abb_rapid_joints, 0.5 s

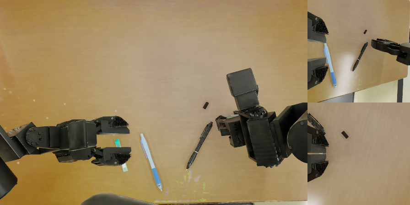R joints -9 -46 40 -112 -85 52 -51, 311 -181 17, 30 8 -95, 26 -96 0, 2. L joints -2 55 -44 -117 10 19 -38, 258 64 79, 5 -73 -68, -100 -7 0, 29. Camera 168 3 1019, 18 0 -98, -2 -100 0
T_ROB_R: MoveAbsJ [-8.9,-45.9,40.2,-112.2,-85.0,52.0,-50.8], vmax, fine, tool0;
T_ROB_R: g_MoveTo 1.9;
T_ROB_L: MoveAbsJ [-2.2,54.9,-43.6,-117.3,9.8,19.4,-38.1], vmax, fine, tool0;
T_ROB_L: g_MoveTo 29.5;

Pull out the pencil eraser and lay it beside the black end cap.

T_ROB_R: MoveAbsJ [-8.9,-45.9,40.3,-112.2,-84.9,52.0,-50.8], vmax, fine, tool0;
T_ROB_R: g_MoveTo 0.0;
T_ROB_L: MoveAbsJ [0.9,57.2,-41.1,-119.1,12.2,20.2,-34.5], vmax, fine, tool0;
T_ROB_L: g_MoveTo 31.7;
